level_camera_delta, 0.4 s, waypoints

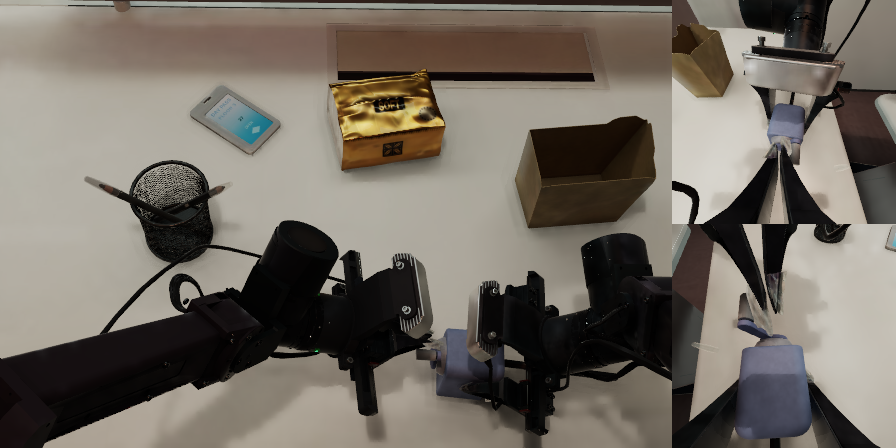R 180 816 298, -70 71 8, 13 2 99, 57. L 114 767 304, 87 48 7, 8 -1 -100, 5. Camera 866, 3 87 50, 100 -3 0

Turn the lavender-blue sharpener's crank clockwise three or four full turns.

R500500500501500500488 L498520457500498500499
